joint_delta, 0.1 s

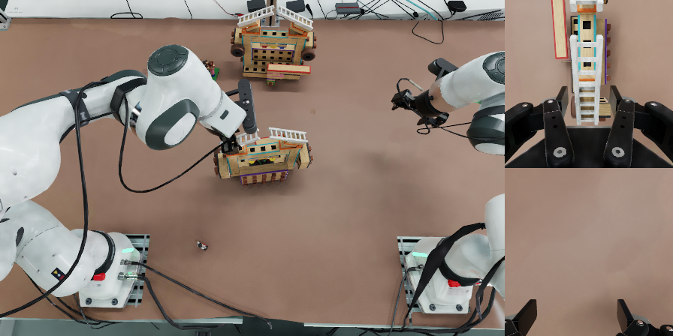R joints -92 66 109 -152 -75 112 95, 419 -410 201, 25 5 -97, -49 -86 -17, 88. L joints -38 -17 -13 -139 -17 135 42, 289 110 297, 3 -27 -96, -99 -13 1, 51. Camera -49 58 1044, 33 1 -95, 1 -100 -1

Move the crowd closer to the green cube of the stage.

L505485501492505494498500
